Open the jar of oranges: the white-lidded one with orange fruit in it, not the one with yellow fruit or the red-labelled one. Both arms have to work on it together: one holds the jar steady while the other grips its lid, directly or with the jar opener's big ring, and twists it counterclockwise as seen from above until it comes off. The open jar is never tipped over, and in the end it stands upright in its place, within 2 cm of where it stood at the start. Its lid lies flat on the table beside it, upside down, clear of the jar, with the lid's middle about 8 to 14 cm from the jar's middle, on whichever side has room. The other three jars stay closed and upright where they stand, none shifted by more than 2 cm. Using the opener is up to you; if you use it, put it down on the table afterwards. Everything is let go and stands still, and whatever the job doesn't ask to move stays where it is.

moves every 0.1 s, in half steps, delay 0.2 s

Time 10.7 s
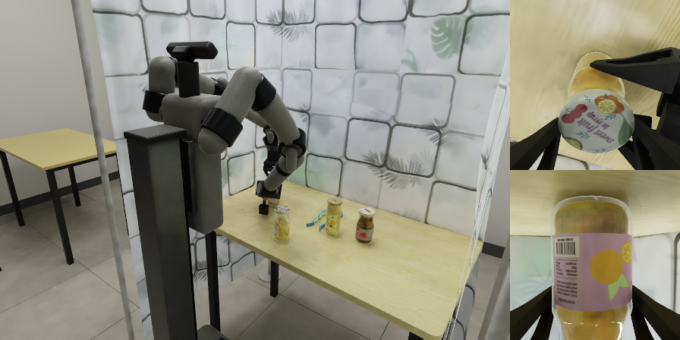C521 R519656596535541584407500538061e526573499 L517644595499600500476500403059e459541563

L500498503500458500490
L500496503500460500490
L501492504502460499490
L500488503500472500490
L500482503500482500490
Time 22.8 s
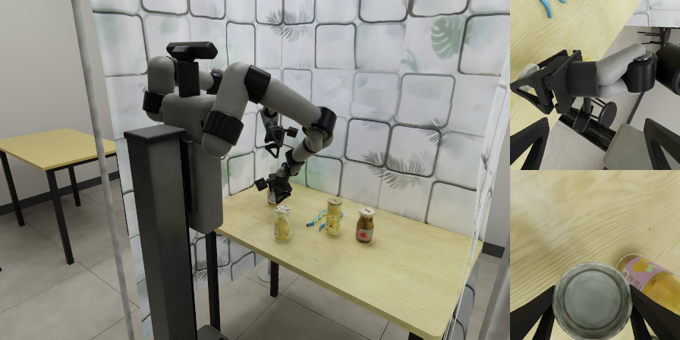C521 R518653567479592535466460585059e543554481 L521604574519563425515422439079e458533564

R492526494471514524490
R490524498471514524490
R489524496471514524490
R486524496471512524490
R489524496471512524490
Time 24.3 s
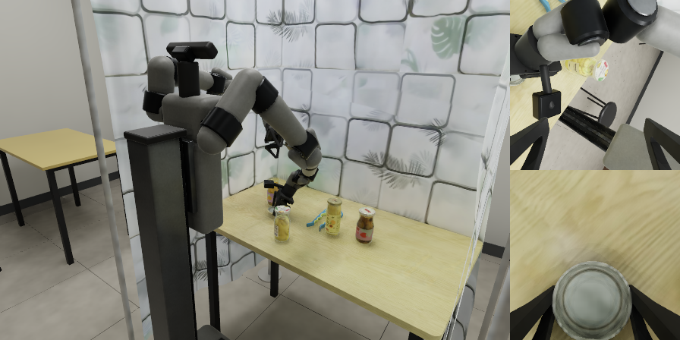C521 R517669565448585499497499600059e533573495 L521604574519563425515422439079e457533564

R499512498
R497510500
R497506500
R496502501
hold
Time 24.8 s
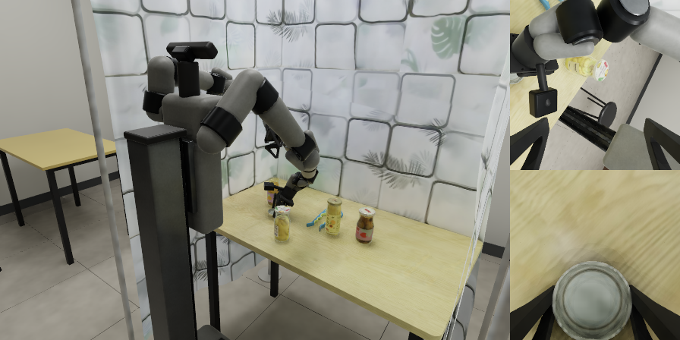C521 R516671565448585499497499600059e532574496 L521604574519563425515422439079e457533564

hold
hold
hold
R500500497500500500519
R502498499500500500519
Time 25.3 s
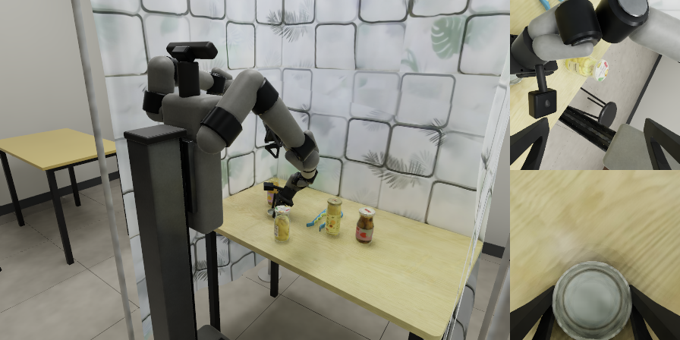C521 R516671565448585499496499600059e531575497 L521604574519563425515422439079e457533564

R503496500500500500517
R503496500
R502490499
R502484499
R502480499
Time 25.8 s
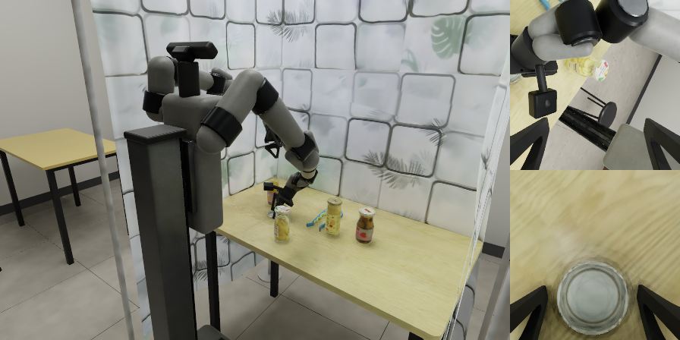C521 R516671565448585499496499600076e532574496 L521604574519563425515422439079e457533564

R509476498
R515464496
R519452497
R528444500
R531440497
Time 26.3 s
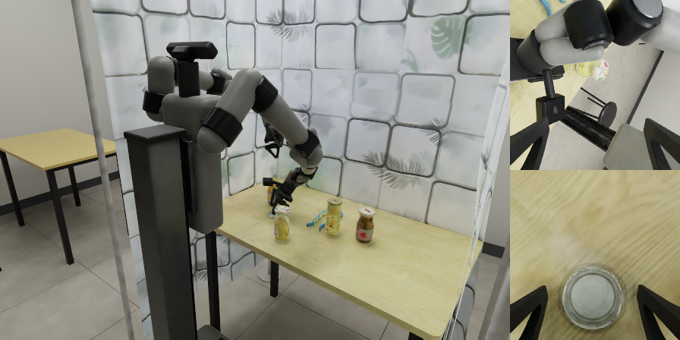C521 R515665565447585498495499600076e534571494 L521604574519563425515422439079e457533564

R526454497
R520468496
R510484497
R503494495
R501500494
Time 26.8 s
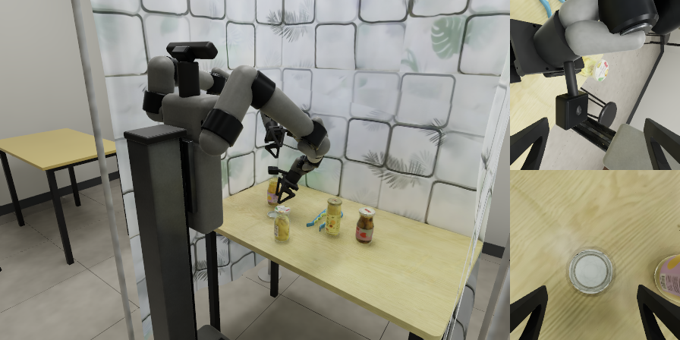C521 R521653566448585499496498600076e538564491 L521604574519563425515422439079e457533564

R501500494
hold
hold
hold
hold
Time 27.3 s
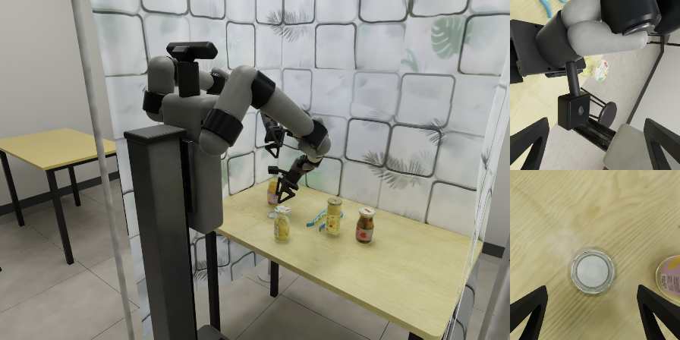C521 R521653565448585499496499600076e539564490 L521604574519563425515422439079e457533564

hold
hold
hold
hold
hold
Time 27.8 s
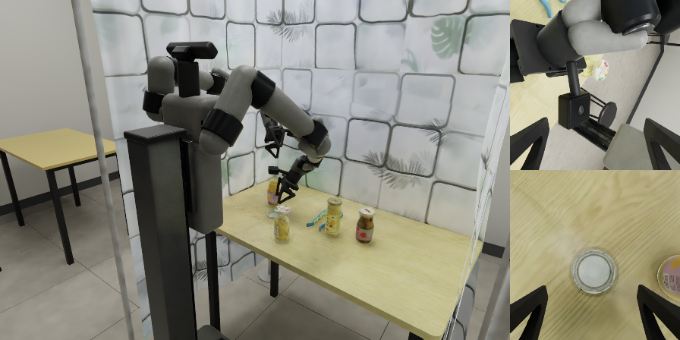C521 R521653565448585499496499600076e539564490 L521604574519563425515422439079e457533564

hold
hold
hold
hold
hold
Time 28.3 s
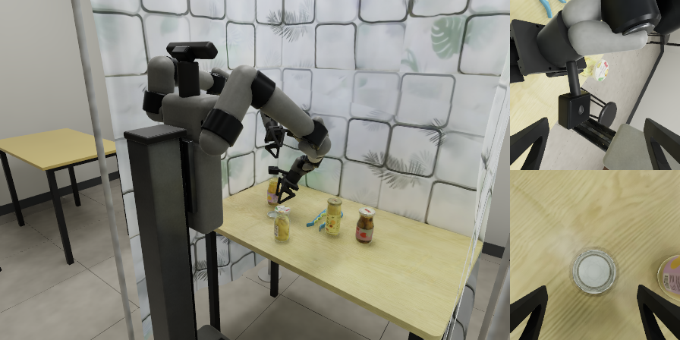C521 R521653565448585499496499600076e539564490 L521604574519563425515422439080e457533564

hold
hold
hold
hold
hold
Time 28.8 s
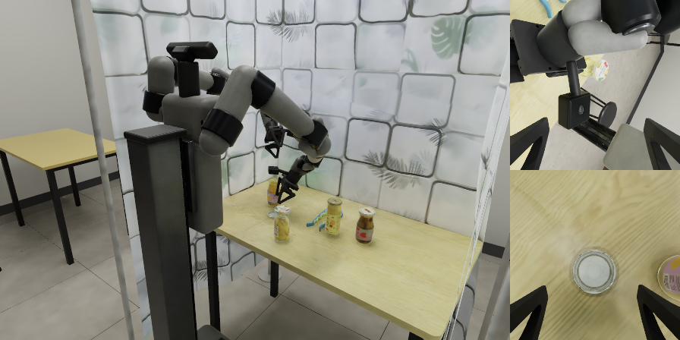C521 R521653565448585499496499600076e539564490 L521604574519563425515422439080e457533564

done
